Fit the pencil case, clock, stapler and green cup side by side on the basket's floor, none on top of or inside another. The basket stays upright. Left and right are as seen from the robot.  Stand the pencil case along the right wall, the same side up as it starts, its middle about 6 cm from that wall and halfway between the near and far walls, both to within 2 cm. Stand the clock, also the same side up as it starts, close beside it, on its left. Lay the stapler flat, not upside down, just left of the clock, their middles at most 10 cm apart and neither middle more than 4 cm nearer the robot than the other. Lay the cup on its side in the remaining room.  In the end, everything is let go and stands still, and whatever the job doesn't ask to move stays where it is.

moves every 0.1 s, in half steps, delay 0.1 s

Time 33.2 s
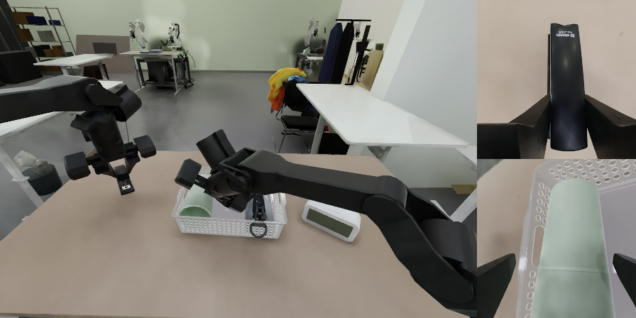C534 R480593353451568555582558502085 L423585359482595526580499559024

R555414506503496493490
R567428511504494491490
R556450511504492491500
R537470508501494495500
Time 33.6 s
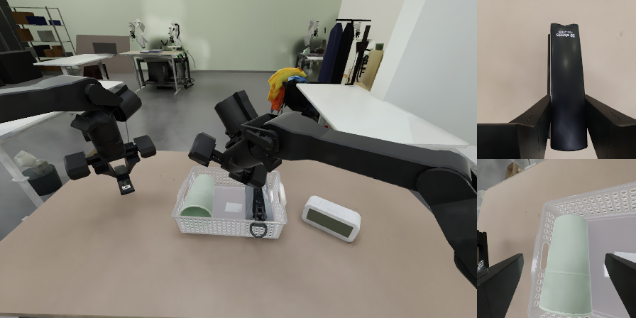C534 R491577355453568555584553506074 L423585359482595526580499559024

R515488502522466470500
R504496500545436447500
R500500500535450461500
R499502498511484487500
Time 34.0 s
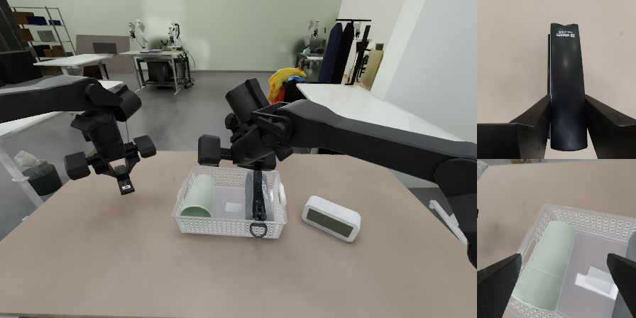C534 R495574356453569554588530538075 L423585359482595526580499559024

hold
hold
hold
hold
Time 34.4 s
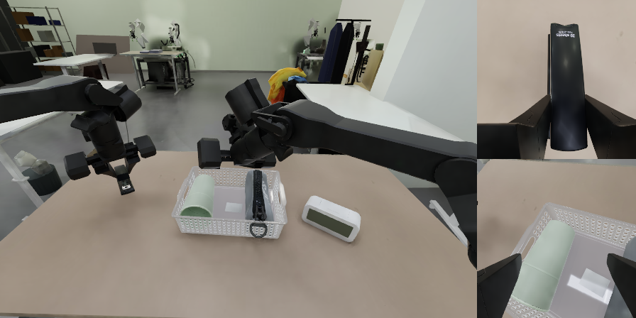C534 R495574356453570554587528540075 L423585359482595526580499559024

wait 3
R507500503502498499500
R523504507501496495500
R546508514501492490500
R569510522502488487500
R590512521502486485500
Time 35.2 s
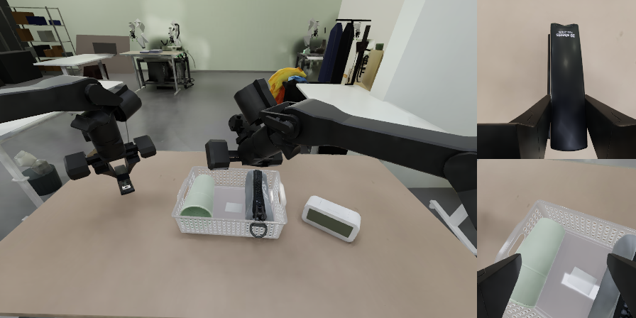C534 R501575358454571553587523544075 L423585359482595526580499559024

R607516519501484483500
R621520511502480480500
R632524502502476480500
R637526490503476482500
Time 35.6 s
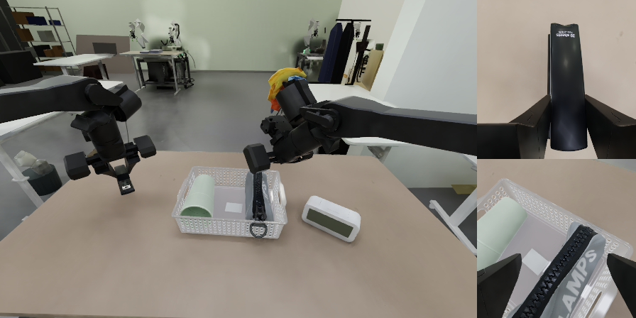C534 R524578361457576548583512554075 L423585359482595526580499559024

R636530479502476485500
R633532465502474487500
R624534454503474489500
R615534447504476491500
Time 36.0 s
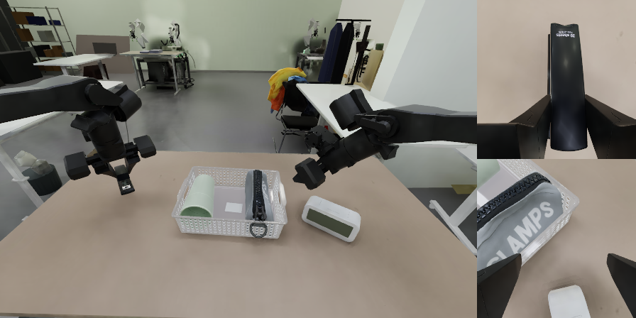C534 R551584356457580542573504568075 L423585359482595526580499559024

R601534444505478492500
R586532441504480495500
R569528444504484495500
R551522453505486497500
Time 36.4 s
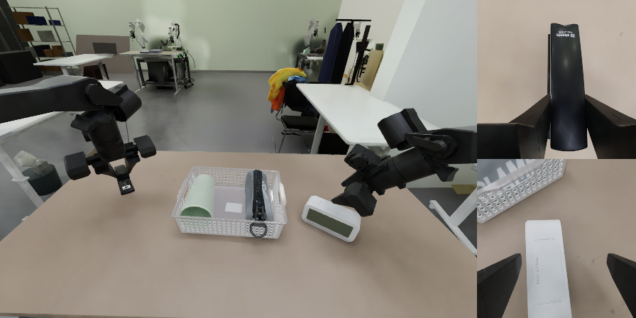C534 R571590345455581538563499578075 L423585359482595526580499559024

R537518464504490500500
R521510476503494501500
R507504489
hold
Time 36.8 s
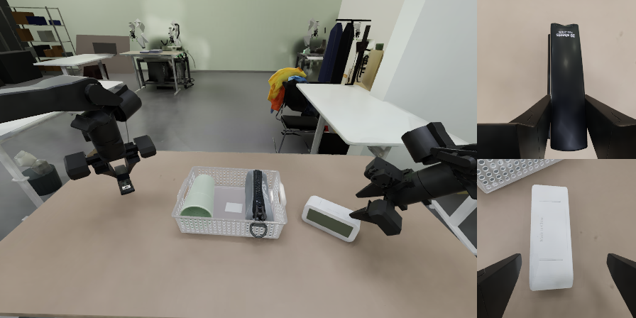C534 R578593339453580537558496581075 L423585359482595526580499559024

hold
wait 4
L518496503502506499490
L565494507504520500490
L630488506509540499490
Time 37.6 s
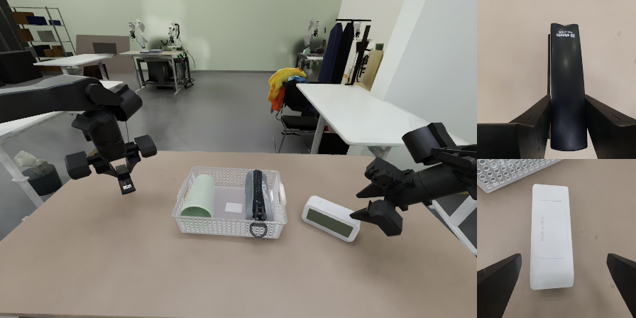C534 R578593339453580537558496581075 L426584359483595527582498557024

L683484495513556499490
L713480477515562498490
L719478457517564497490
L703478441514560496490
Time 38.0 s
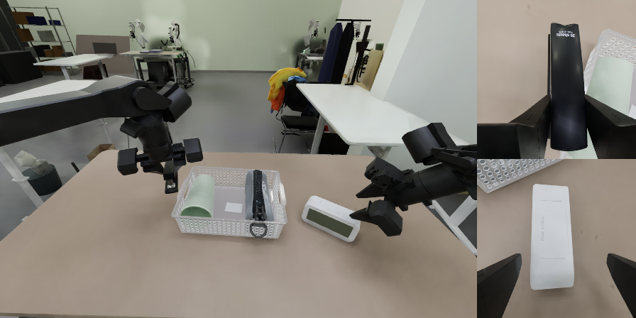C534 R577593339453580537558496581075 L462581357497592539597493522024

L662484440512548497490
L598490457508530498490
L538496482503512501490
L504500500
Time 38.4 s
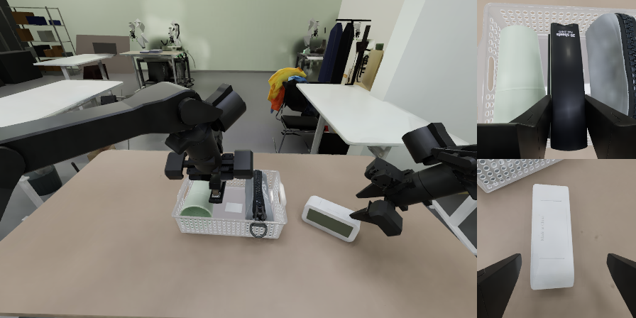C534 R577593339453580537558497581075 L490579348512589545599491492024

hold
hold
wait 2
R496506498499498498500 L502510503
R490514495 L505522509
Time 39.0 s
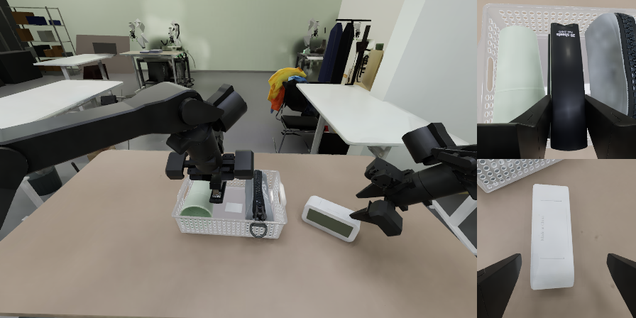C534 R577593339453580537558496582075 L490579348511589545599491492024

R490518495 L506528510
R495518496498498501500 L505530509498498501490
R496518498 L503530510
R496518498 L505528509
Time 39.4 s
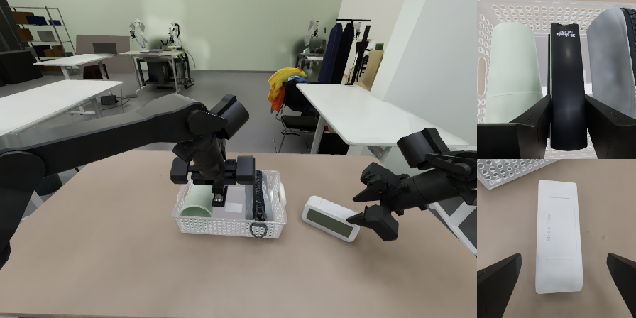C534 R576596338453581536557497582075 L491584349511589544599492493024

R495516499499498498500 L505528509498500501490
R496512498 L503520505
R498512501 L503518505
R500516500 L504522507498500501490
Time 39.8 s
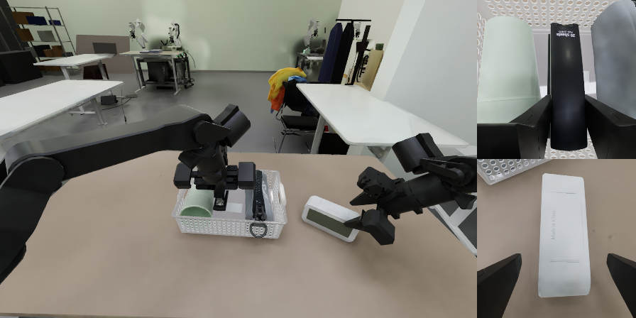C534 R575598337453581535555497583075 L492589351510590543599492493023

R500520500 L503530510
R498518501 L502530508
R498514501 L501520506
R495514503 L501522506497500502490
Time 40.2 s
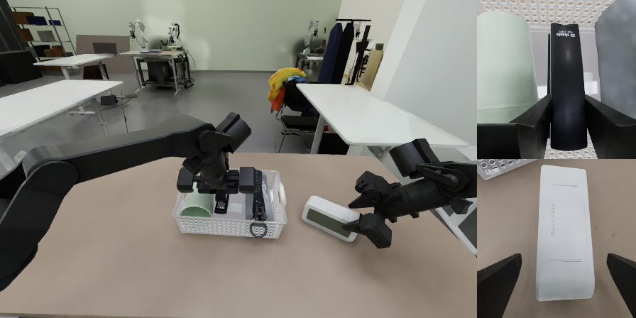C534 R575601337453581535555497583075 L492594353509590543600493494023

R494518506 L500526507
R494516506 L499524505
R496512505 L499524505
R495508503 L499528505498500501490
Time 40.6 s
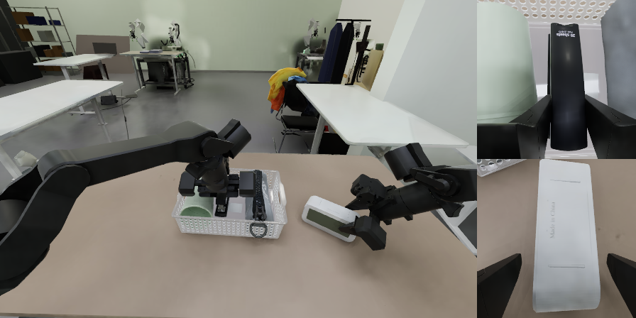C534 R574604338453581535555497583075 L492599354508591542600494494023

R498504501 L498522504
R500504500500500500460 L498512501
R500502500500500500460 L499508503
R500502500500500500461 L501506502498500501514
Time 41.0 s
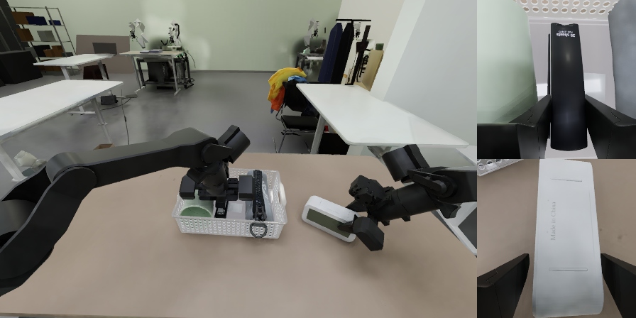C534 R573605338453581535555497583053 L492603355508591541600494494023

R500500500500500500478 L500504500498500501511
R500502500500500500478 L503500498500500500509
R500500500500500500478 L503502498500500500495
R499492498 L503496493
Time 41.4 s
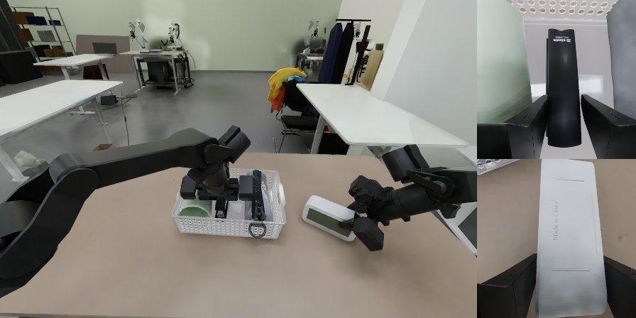C534 R573605338453581535555497583044 L492603355508591541600494494031

R499482498 L499486494
R487460489502492499490 L493466485
R473440479503484498490 L490448483
R458432462506474494490 L487430475502502499500
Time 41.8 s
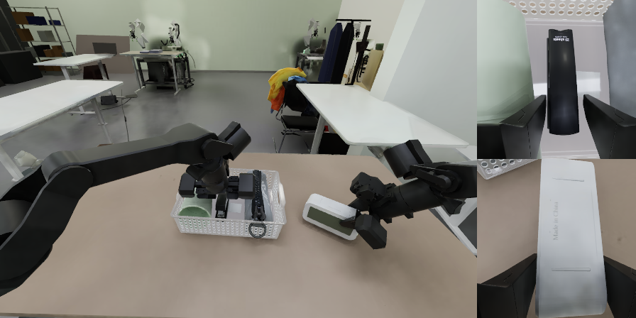C534 R572601337452582533553497585044 L492598353508591541600494494033

R450430451508466493490 L487420471
R444432445508462493490 L486418464501506497500
R444430445508464493490 L486418462501510497500
R445430444507464491490 L490418452501518497500
